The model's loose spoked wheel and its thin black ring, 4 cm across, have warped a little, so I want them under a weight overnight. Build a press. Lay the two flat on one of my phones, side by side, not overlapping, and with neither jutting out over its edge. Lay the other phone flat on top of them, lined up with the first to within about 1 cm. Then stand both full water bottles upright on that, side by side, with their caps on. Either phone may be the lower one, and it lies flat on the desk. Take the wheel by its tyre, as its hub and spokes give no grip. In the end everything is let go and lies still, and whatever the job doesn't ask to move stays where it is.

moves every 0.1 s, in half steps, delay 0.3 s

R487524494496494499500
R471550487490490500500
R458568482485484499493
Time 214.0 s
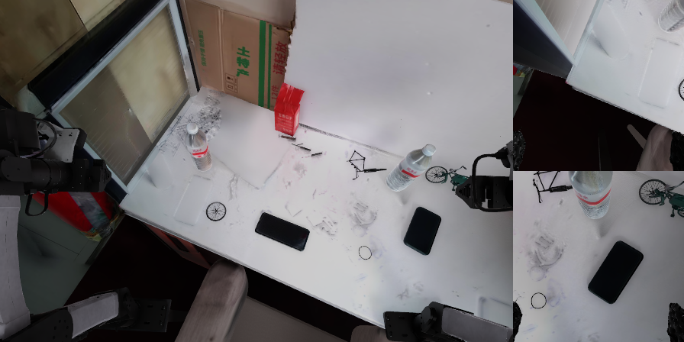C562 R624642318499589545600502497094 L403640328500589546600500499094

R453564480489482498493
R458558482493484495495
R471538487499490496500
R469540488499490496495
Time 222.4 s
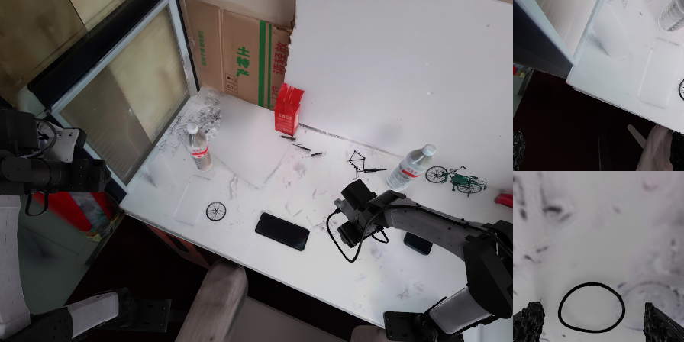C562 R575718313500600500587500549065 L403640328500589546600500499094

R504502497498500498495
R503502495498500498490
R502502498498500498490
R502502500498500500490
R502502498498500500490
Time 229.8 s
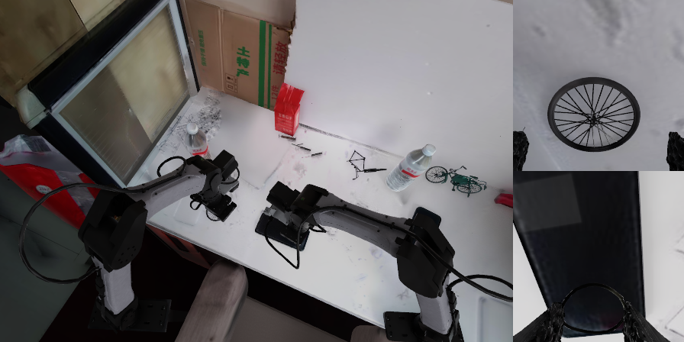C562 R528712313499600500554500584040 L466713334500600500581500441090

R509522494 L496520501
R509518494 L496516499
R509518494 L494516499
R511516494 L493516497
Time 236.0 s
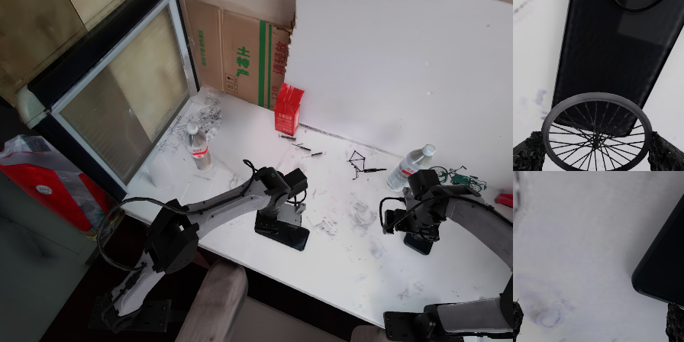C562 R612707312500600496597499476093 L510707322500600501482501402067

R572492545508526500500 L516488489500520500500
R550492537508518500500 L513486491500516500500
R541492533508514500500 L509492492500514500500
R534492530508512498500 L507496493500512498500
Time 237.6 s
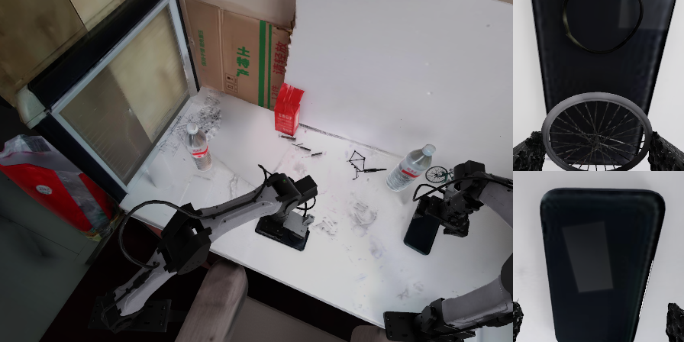C562 R635708321499600497585499447093 L514711319498600500464499407067

R509492515504504499500 L509494496
R508494511 L507494497
R505496505 L504494499
L500494500
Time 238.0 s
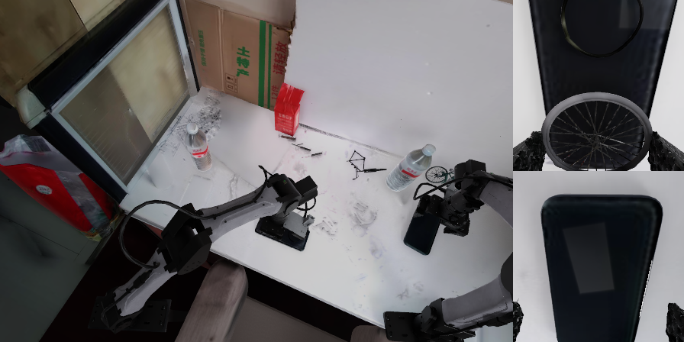C562 R635708322500600498584499446093 L514711319499600500463500407067

L500492502
L500492502
L500490502
L500490502
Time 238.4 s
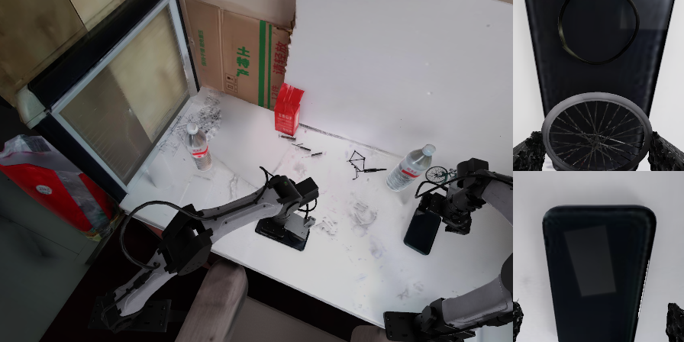C562 R636707323500600499584499445093 L515712319499600500462500407067

L500490502
R494512489 L500500502
R490522480 L500508500
R487534476500502502500 L500512500
R487538474 L502510502
R489530484 L505504503
R495518493506500499500 L505500503
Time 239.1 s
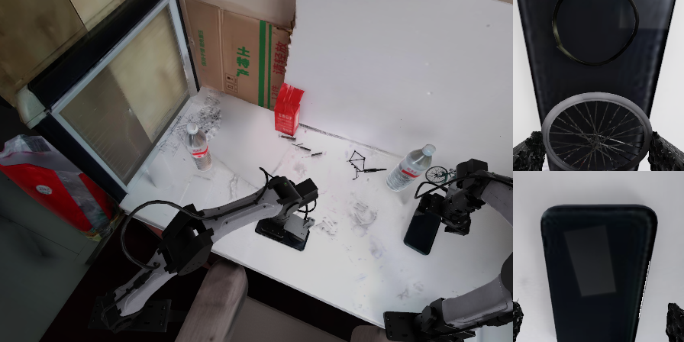C562 R635710321499600497584499445093 L514714318498600499462499407067

R495516497506500499500 L504500501
R496516499506500499500 L502498502
R493520497 L502498502
R493522493
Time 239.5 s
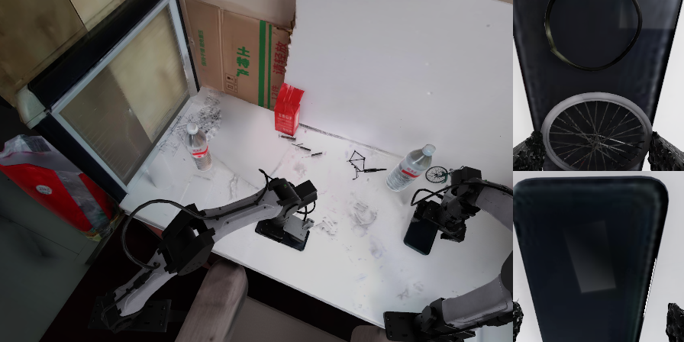C562 R635713319499600497583499445093 L514715318499600500462499407067

R493524493 L502496502
R493520493 L502496502
R493516493
R493514493
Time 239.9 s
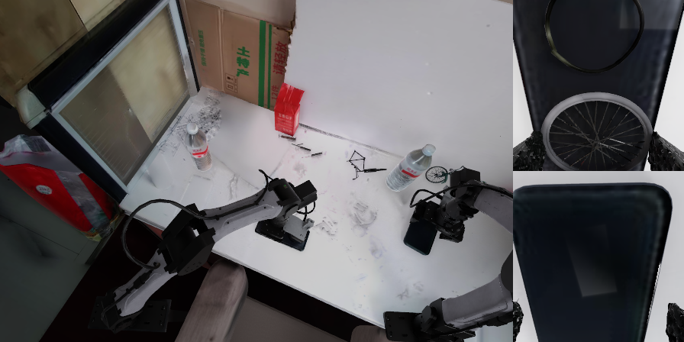C562 R635715319500600499583499444093 L514716318499600500462500407067

R492514489
R492514489
R492512491
R493506497
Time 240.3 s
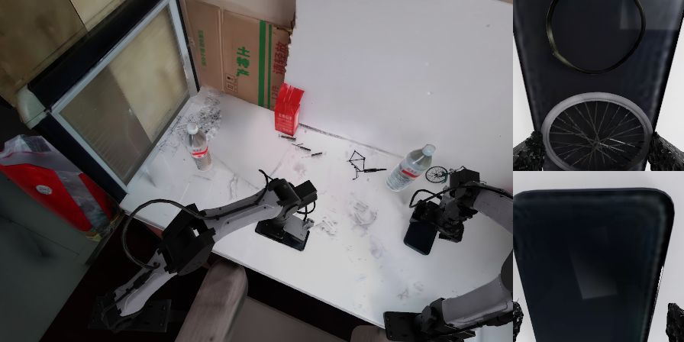C562 R635716319501600500583499444093 L515716319499600500462500407067

R496502501
hold
hold
hold
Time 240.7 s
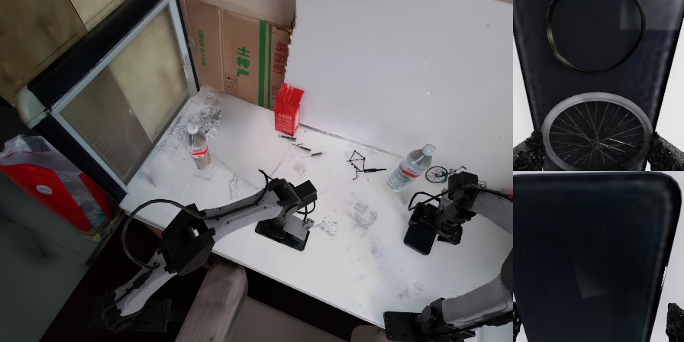C562 R635717318500600499583499444093 L515716319499600500462500407067

L500496502
R500502498 L501496504
R500502498500500500495 L501496504
R500500500500500500495 L502496502
R500500500500500500490 L502496502
R500500502500500498490 L502496502
R500500502500500498490 L502496502
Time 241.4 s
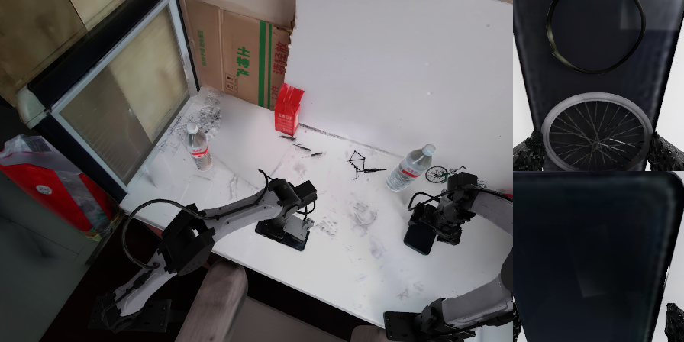C562 R634718318500600499583500444088 L515716319500600500462500407067

R502498500500500498490 L502496502
R500500500500500498495 L502496502
R500498502500500498495 L502496502
R500482500500500498495 L504496501
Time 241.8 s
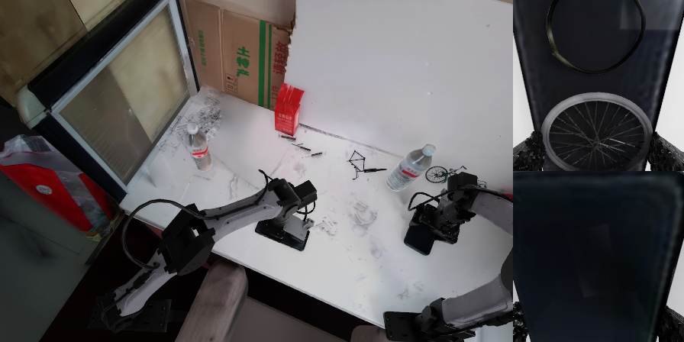C562 R634718318499600499583500444081 L515716319500600500462500407067

R500466500500500498505 L504496501
R500456500
R502448500
R505444505 L495502497
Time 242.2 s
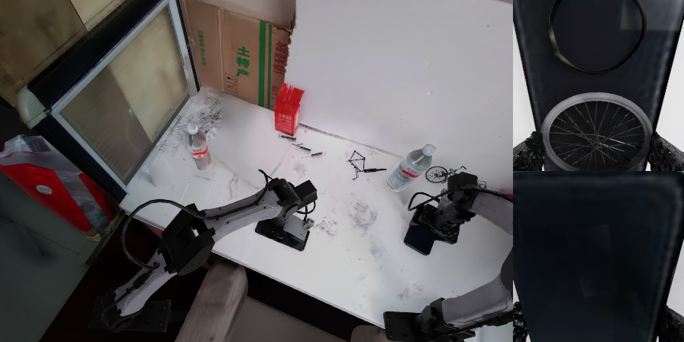C562 R634718318499600499583500444081 L515715319501600501462501407067

R505442507 L495502497
R505442507506498497500 L495502497
R505442507506498497500 L495502497
R505442507506498497500 L495502497
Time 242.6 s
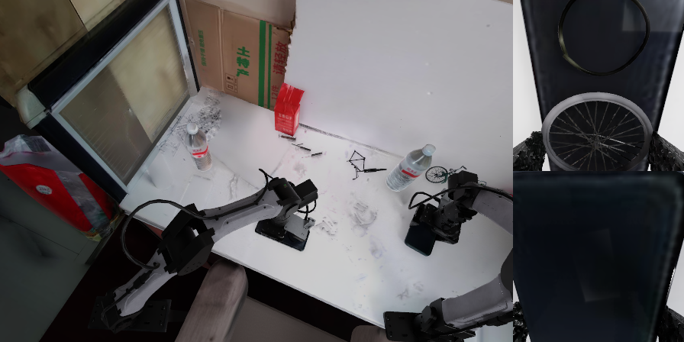C562 R633715317498600496583500444081 L515715319501600501462501407067

R505442507507498497500 L498502498
R505448505507498497500
R505454505507498497500
R505458507506498497500
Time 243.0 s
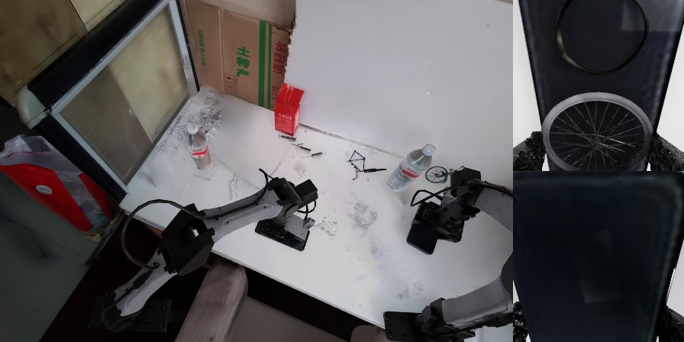C562 R633712318498600496583500444081 L515715319500600501462501407067

R505460507507498497500
R508462509507498497500
R506464509507498497500
R506466509507498497500
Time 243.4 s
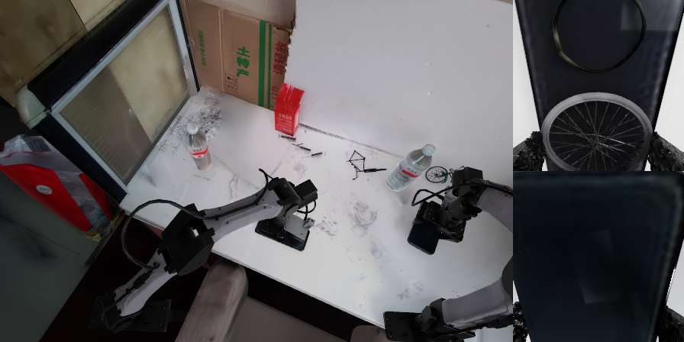C562 R633711317498600496583500444081 L515715319500600500462500407067

R505478505
R504492499
R503502495 L498504498
R502504498 L500504498
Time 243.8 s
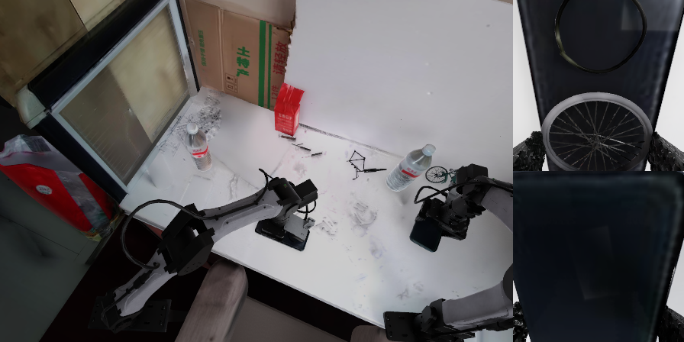C562 R634706319499600500583501444081 L515714319500600501462501408067

L498504498
L498504500
L498504500
L500504498
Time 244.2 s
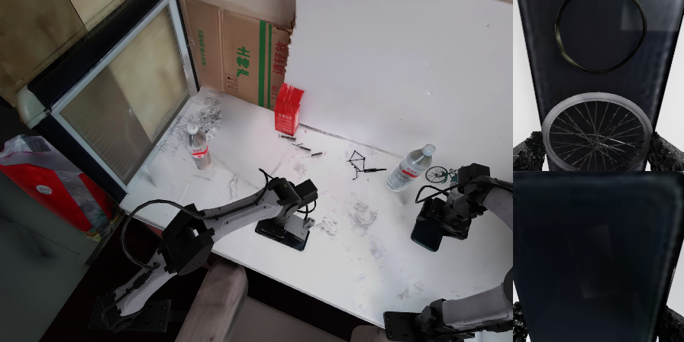C562 R634706318499600500583501444081 L515714319500600501462501408067

L500504498
L500504498
L498506500
L498508500
L498508498
L500508498
L500508498500500500518
L500508500500500500518
L500508500500500500511
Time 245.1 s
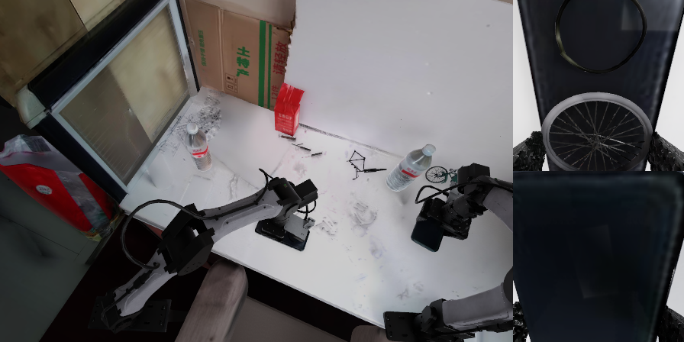C562 R634706318499600499583500444081 L515714319500600500462501408067

L500506500
L502506500
hold
L503472504502496498500
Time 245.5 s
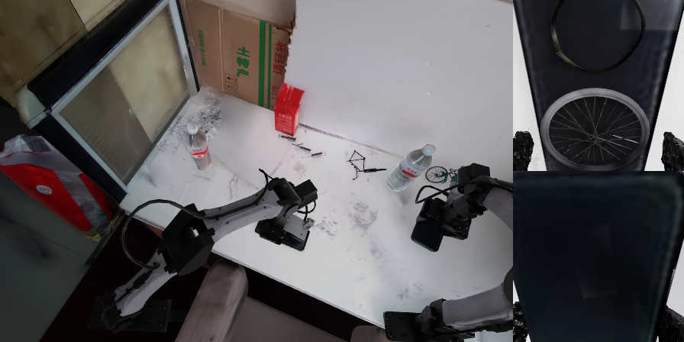C562 R634706318499600499583500444081 L515715319500600500462500408084

L501444504499492496500
L494416509498486492500
L486392513496480489500
L480400510496478489500
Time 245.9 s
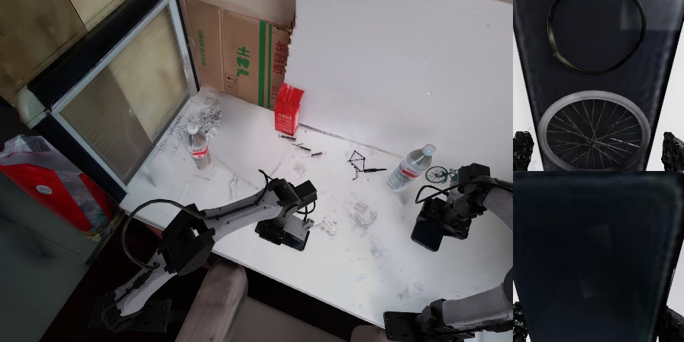C562 R634706319499600500583500444081 L515715319500600500462500408084

L467396521495470483500
L458396526496464478500
L461418520495468483500
R487502496498492500500 L458424524494464481495
